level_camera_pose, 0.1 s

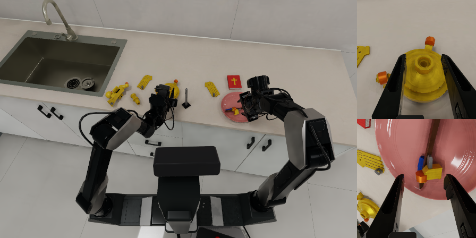R 260 736 481, -11 86 50, 33 51 -80, 45. L -66 727 581, 21 14 97, 97 11 -22, 44. Camera 798, -2 87 50, 100 2 0
R565684370489586550533551420045 L484682395521514597597511478044

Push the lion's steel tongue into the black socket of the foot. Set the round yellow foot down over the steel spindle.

R564683370486586549534551421045 L483682395521514597597511478045
